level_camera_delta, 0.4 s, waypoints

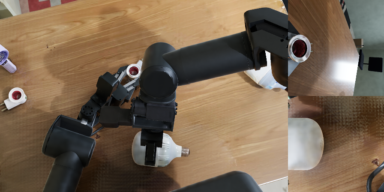R 22 977 104, 0 95 -30, 10 30 95, 106. L -31 1024 322, 59 38 71, 77 0 -64, 33. Camera 1044, 0 97 24, 100 0 0

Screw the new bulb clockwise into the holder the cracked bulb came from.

R501529489499500499501 L500500500500500500467
